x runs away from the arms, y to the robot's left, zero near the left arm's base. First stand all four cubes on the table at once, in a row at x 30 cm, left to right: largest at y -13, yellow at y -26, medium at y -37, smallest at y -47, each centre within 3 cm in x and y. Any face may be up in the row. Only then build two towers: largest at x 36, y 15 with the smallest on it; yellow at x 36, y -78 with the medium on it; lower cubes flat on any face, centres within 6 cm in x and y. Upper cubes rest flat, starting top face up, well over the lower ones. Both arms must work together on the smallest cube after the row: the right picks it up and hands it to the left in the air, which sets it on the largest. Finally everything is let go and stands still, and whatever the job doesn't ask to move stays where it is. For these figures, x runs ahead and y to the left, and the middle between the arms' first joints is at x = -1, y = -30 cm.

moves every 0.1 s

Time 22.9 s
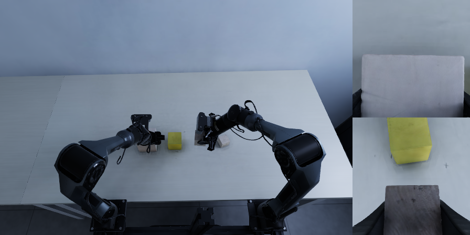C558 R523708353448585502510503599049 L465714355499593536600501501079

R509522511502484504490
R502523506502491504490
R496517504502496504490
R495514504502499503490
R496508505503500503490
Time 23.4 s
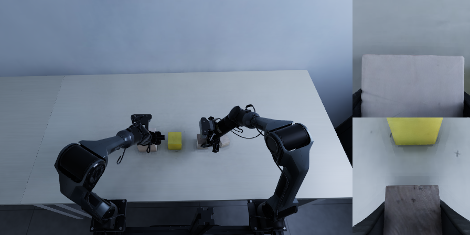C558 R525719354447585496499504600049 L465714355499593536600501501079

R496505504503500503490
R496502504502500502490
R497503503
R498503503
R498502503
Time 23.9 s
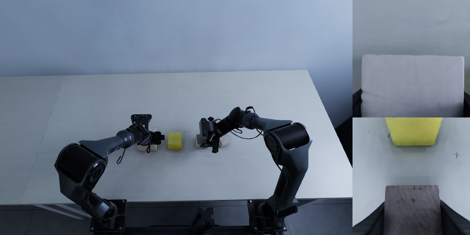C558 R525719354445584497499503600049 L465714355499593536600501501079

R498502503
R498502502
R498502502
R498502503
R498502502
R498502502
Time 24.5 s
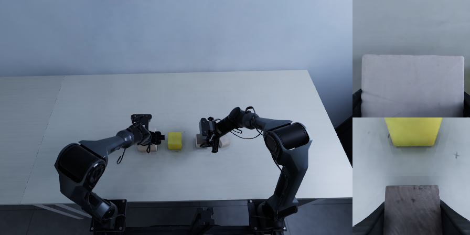C558 R525719354445584497499503600049 L465714355499593536600501501079

R499502502501500501526 L500501500500500500521
R499502501501500501526 L500501500500500500521
R499499501501500501516 L500499499500500500514
R498494501 L499498499
R502486501 L499498499
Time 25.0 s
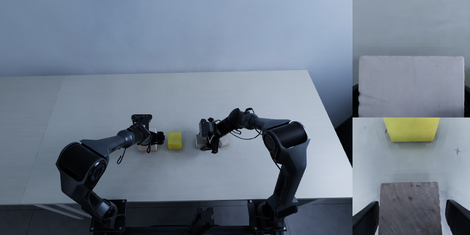C558 R525721354446584498499502600073 L465715355499593536600502500099

R505479501 L499497499
R506472501 L500492496
R506468500 L500486494
R488468500500500500506 L499480491
R470469500500500500506 L500477489
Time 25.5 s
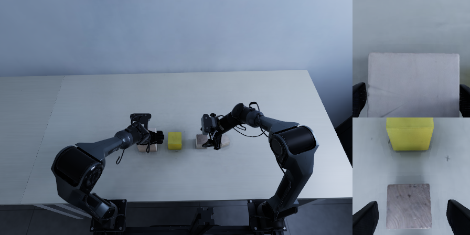C558 R525712355445583498500502600078 L465711354498593536600502501099

R453474499500500500508 L501475489498500500500
R445478497500499500505 L501475489
R451485497 L502477491496500500500
R460491498 L501480492494500500500
R471495499 L501485495492500499500
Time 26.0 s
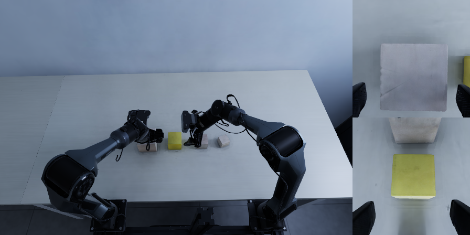C558 R506706354445583497498502600084 L465703352497594533600503501099

R478495501 L501488497491500499500
R487496502 L500492498493500499500
R493497503 L500497498495500500500
R497498503 L500502497496500500500
R498498502 L500502498
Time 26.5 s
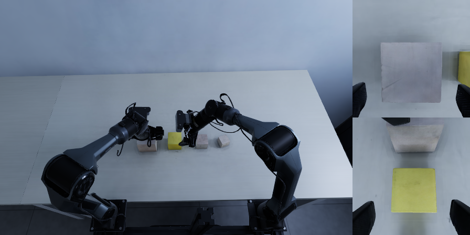C558 R501705354445584497498503600084 L465699351499596527600502499099

R499497502 L500502498
R499497502 L500502499
R499497502 L500502499
R499498501
hold
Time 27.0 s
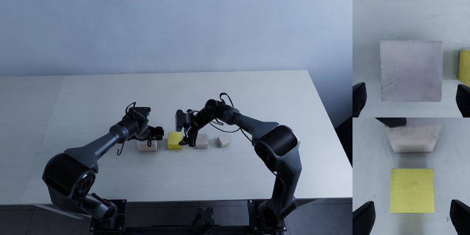C558 R501705355446584498499502600084 L465700351499597525600502500099

hold
hold
R495508500 L500510503
R490518500500501500500 L500519506501499500500
R487526500 L500527509
R485530500 L500532510
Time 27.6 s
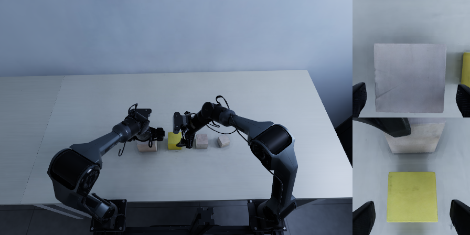C558 R498710355446584498499502600084 L466706352499597524600501501099

R488527499 L499528509
R491523499 L499523508
R494518499 L499516506
R495515499 L498513504
R498510499 L498509502
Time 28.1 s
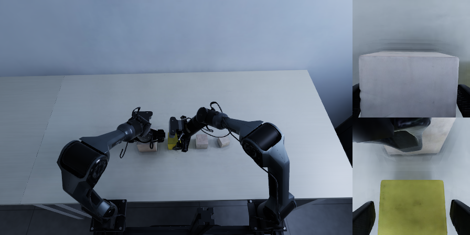C558 R494717355446584498500502600084 L466713355499597524600501501099

R499506499 L498505501
R500503499 L499503501
R500503498 L498502500
R500503499 L498502500
R501503499 L499502500
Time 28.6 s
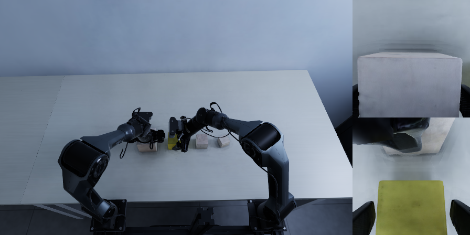C558 R494718355446584498500502600084 L466714355499597525600501501099

R501503498499500500461 L499501501501500500467
R501503498499500500461 L499501500500500500467
R501502499500500500476 L500500500500500500481
R501501499500500500492 L500500500500500500488
R501501499500500500492 L500500500500500500488
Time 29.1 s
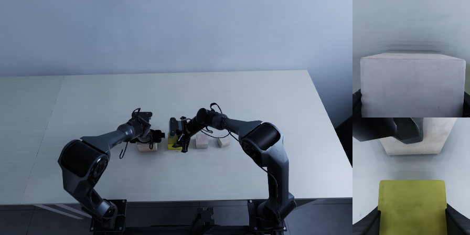C558 R494718354445584498500502600053 L466714355499597525600501501079

R500501499500500500492 L500500500500500500488
R500500500
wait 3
R500488500 L500494500
R500475500 L500488500
R505463501500502500490 L496483500
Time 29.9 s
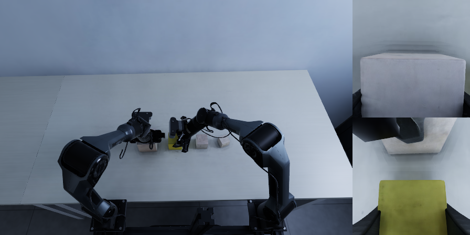C558 R495717354446584498500502600053 L465714355499597525600501501079

R508453503500504501490 L493478502
R527455507500510501490 L482476506
R546461511501516500490 L475475510
R565473513500522500490 L465478512502500498490
R575484513500526500490 L459482513
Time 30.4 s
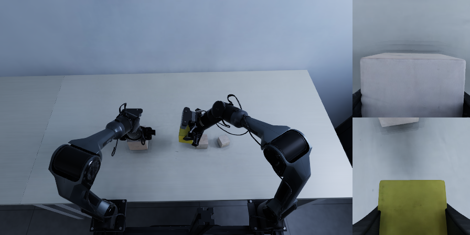C558 R510702356446584507518503598053 L454710356497597523600503502079

R578492514500527500490 L456485513502501498490
R578495517502528500490 L456487513503502498490
R578497518502528501490 L456488513503502499490
R578498517502528501490 L455488513503502499490
R578499517502528501490 L455488515504501499490
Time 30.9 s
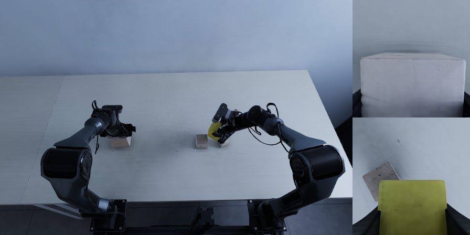C558 R543702360454585526554503584053 L433709360498598522600502501079

R578499516502527501490 L455489516504501498490
R578499516502527500490 L454491516503501498490
R579499515503527500490 L454491515502502499490
R579499515503527500490 L454491515
R580499515502527500490 L455491514
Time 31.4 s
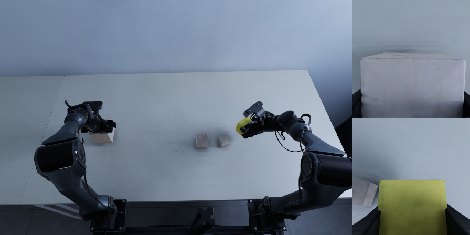C558 R576703365467584542582503557053 L413708364499597523600501501079

R580498515502527500490 L458493514
R580500515502527500490 L462494513
R581500516502527499490 L469497511
R582500516502528499490 L475498510
R578505515502527500490 L483501509
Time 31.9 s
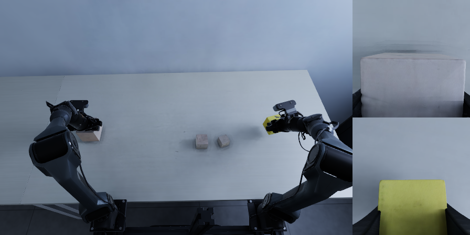C558 R608705369486584552597502523053 L399711367500598522600500500079

R575510514501525499490 L489503509
R557517510501519499490 L495503508503500499490
R540521508501514500490 L497501509504500500490
R522520506502507500490 L498499510505500500490
R513517506502503499490 L499500508504500500490
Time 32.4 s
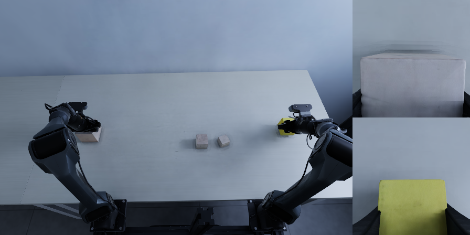C558 R625715371496585553600503502053 L397714368501597522600499499079

R508512505 L500500506503499500490
R505510502 L501501505
R504508501 L501501504
R504506501 L502502503
R504504500 L502502502
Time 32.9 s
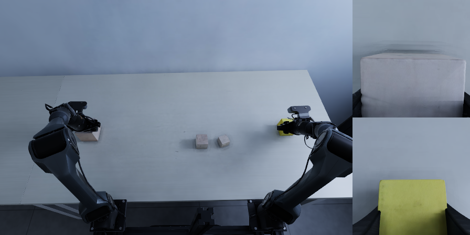C558 R626718373497584555600502502053 L396714369500597524600501499079

R503503499 L503502502
R503503499 L503501502
R503503499 L503501501
R503502499 L503502501
R503502499 L503501501
R503502499 L503501501
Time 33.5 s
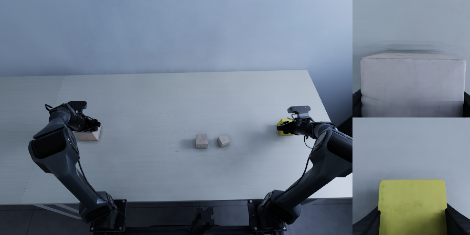C558 R626718373497584555600502502053 L396714369500597525600500500079

R503502499 L502501500
R503501499 L502501500
R502501499
R502501499
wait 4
R500501500500500500532 L501501500500500499521
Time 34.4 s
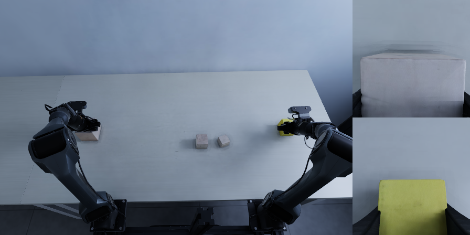C558 R627719372498584555600502501058 L396715369500597525600500501082

R500501500500500500532 L501501500500500499521
R499499500500500500520 L500499499500501500514
R497494502 L498496500
R497487498 L498495500
R497480495 L498496500
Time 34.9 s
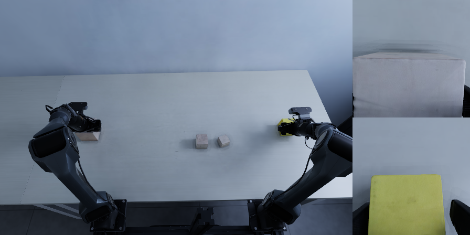C558 R628719372499584554600501500083 L397716369502597524600498501099

R497472490502500500500 L498490498
R496469487 L498485497
R485471483502501498500 L498476494
R474474481502502496500 L498469492
R454483479502501494500 L498466493
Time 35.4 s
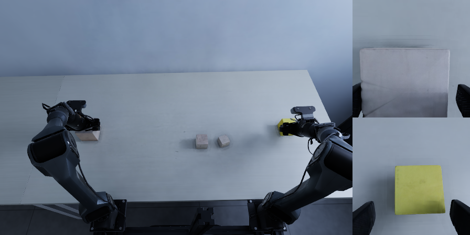C558 R623708365502583556600497500083 L398709367502597524600498499099

R441489480503500492500 L496467493
R433496481505498493488 L496472494
R431500483507496494488 L496476495
R431501485510492496487 L496483498
R431501486512490499492 L496489499
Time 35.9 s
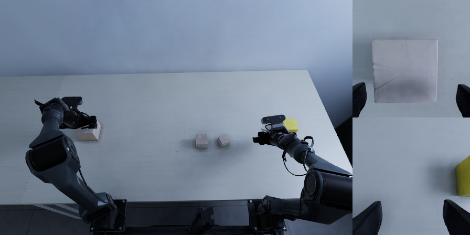C558 R596708357506580559599488506068 L398701365502597524600498498099

R431501486513487502500 L496493500
R430501486513486506500 L496494501
R434500488512486510500 L496494501
R437498489511486511500 L496494501
R448497492508488511500 L497495501
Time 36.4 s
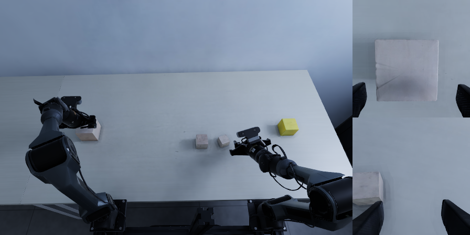C558 R566710350486570570596492526065 L397700365502597525600498499099

R458499493505490510500 L498497501
R469500495503493508500
R474500495502494507500
R484500497502497504500
R492499499501499503500
